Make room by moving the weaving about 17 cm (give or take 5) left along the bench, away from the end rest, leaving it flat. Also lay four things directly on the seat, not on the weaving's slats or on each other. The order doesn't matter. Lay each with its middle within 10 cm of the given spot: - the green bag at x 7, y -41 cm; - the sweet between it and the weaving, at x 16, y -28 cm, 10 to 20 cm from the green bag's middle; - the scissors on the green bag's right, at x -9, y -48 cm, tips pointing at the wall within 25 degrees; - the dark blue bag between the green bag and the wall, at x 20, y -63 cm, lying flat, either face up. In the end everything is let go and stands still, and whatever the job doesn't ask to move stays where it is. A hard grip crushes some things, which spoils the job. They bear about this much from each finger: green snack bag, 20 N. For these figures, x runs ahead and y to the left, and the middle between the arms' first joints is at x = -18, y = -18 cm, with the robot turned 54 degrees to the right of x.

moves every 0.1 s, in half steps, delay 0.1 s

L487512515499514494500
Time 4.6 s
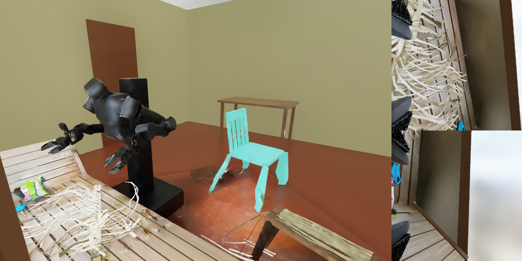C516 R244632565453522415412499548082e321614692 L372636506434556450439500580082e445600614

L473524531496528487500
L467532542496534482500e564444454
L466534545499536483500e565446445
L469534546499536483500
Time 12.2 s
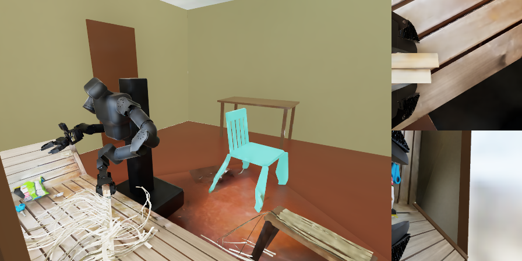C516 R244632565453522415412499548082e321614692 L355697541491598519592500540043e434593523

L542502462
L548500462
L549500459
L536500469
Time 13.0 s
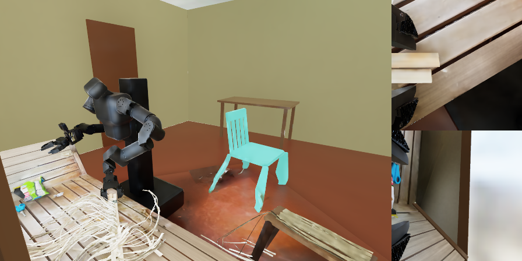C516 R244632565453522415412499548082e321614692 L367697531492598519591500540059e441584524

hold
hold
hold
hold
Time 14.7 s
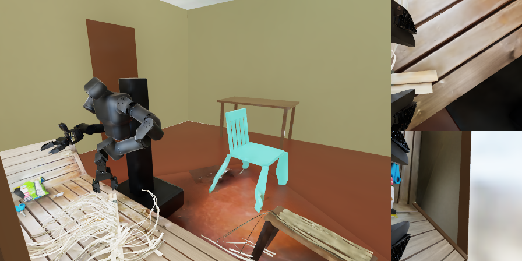C516 R244632565453522415412499548082e321614692 L358682531494598521594499534065e439582521

L426482502499512503500
L427484504499512503500
L425486505501512502500
L427488504501510502500
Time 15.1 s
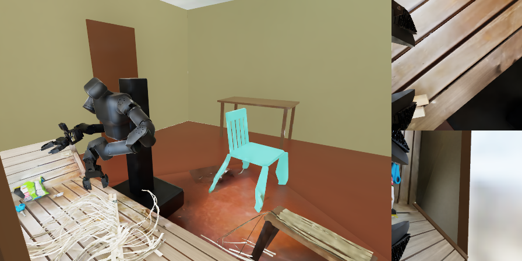C516 R244632565453522415412499548082e321614692 L344679532495597522597499525065e428590518

L425490505499510503500e437542494
L425492505498510501500e435542498
L426496509500508500500
L427498506501508502500
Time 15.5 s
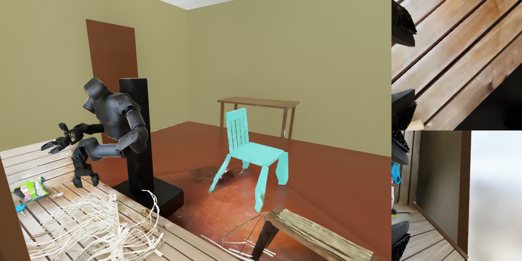C516 R244632565453522415412499548082e321614692 L329677534497597523598499518065e415598516

L427500504501508502500
L428502508500508500500
L426502509500508500496
L426504509500508500500
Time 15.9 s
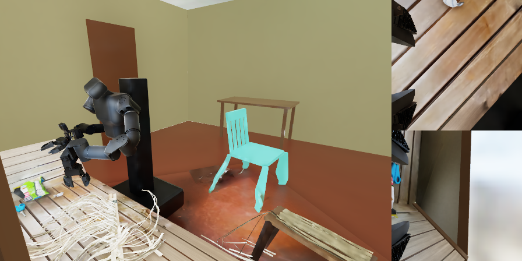C516 R244632565453522415412499548082e321614692 L315677535497597524599500512065e401602516

L429504505500506500500
L428502508500508500500
L428502508500508500500
L429502509500508500500
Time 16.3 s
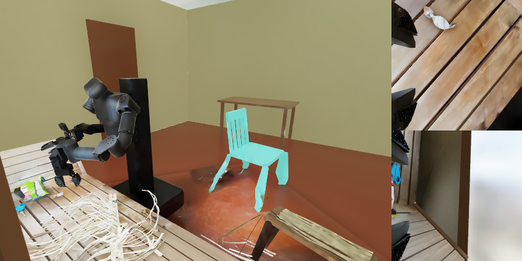C516 R244632565453522415412499548082e321614692 L300678537499597524600500507063e386604517

L430504507500506500500
L428504508500506500500
L430502507500508500500
L456500505
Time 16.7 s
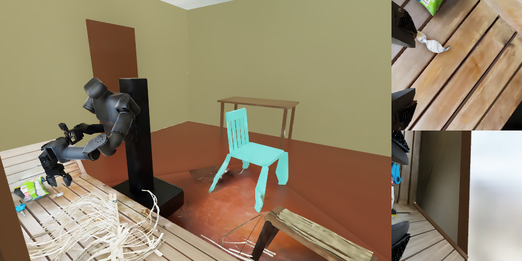C516 R244632565453522415412499548082e321614692 L286678538500597524600499502063e372603520

L467508505500508500495
L468518507500512500495
L464518508501512502500
L478512504501508502500
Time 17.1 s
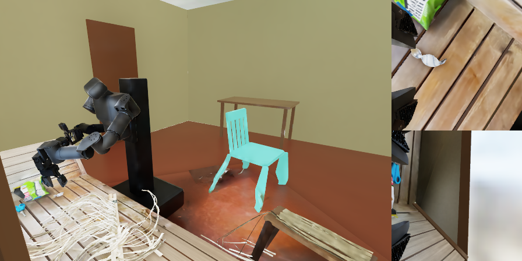C516 R244632565453522415412499548082e321614692 L279680540502597525600500495059e362601523

L490514503500508500500e479486503
L497518504500510500500e481488502
L499518503500512500500
L501516502500508500500
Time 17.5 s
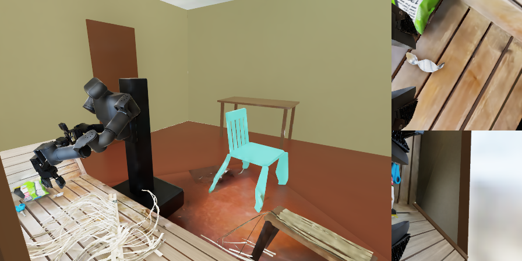C516 R244632565453522415412499548082e321614692 L277683541503597525599500488058e357600525

L499512503500506500500
L499512503500506500500
L499512503500506500500
L499510503500506500500
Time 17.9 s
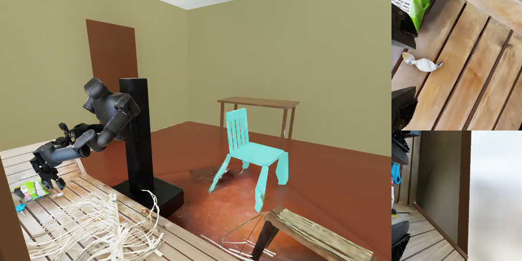C516 R244632565453522415412499548082e321614692 L277686541504597525599500483058e355599526

L499510503500506500500
L498506501
hold
hold
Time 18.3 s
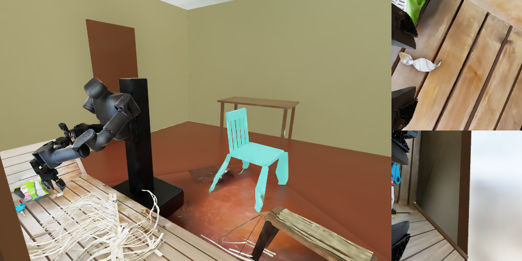C516 R244632565453522415412499548082e321614692 L277687542506597526598500480058e354599528

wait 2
L497526508
L494550516
L502554519500500500494
L505544515502498499494
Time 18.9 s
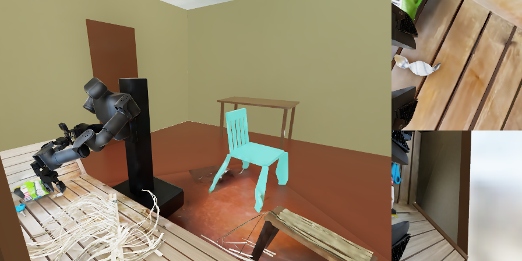C516 R244632565453522415412499548082e321614692 L275693543504597525598501480058e352600530

L505524506501498497487
L503508505499500498487
L501502502500502500487
L503502501500500500487
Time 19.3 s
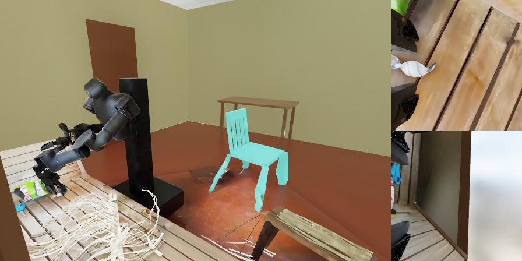C516 R244632565453522415412499548082e321614692 L276697545505597525598500480046e350602533

L502502499500500500487
L502502499500500500487
L502502499500500500487
L501500502500500500487
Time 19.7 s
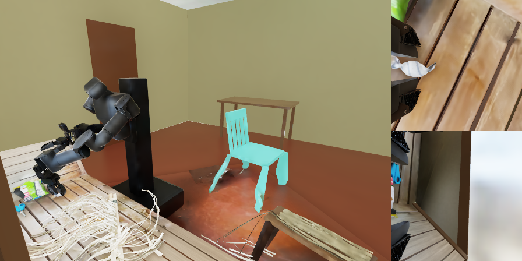C516 R244632565453522415412499548082e321614692 L276697544505597525598500480031e350602532

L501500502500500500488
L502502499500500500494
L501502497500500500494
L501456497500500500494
